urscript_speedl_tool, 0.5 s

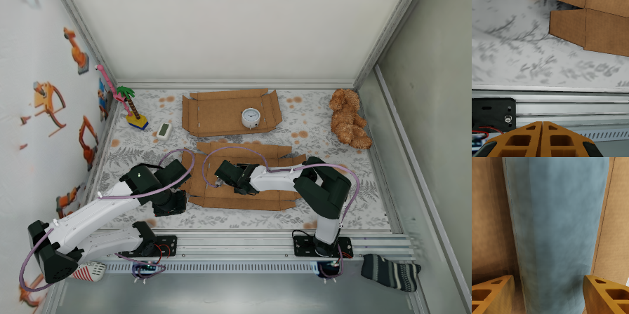R 35 913 444, 4 81 59, 6 -59 80, 49. L -183 814 270, 17 98 3, 98 -17 12, 0. Camera 946, 0 87 50, 100 0 0

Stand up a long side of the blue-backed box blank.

speedl(in_tool([-0.001, 0.011, -0.043, 0.18, 0.00, -0.01]), a=5) # right
rq_move(89) # right
speedl(in_tool([0.000, 0.000, 0.000, 0.00, 0.00, 0.00]), a=5) # left
rq_move(255) # left
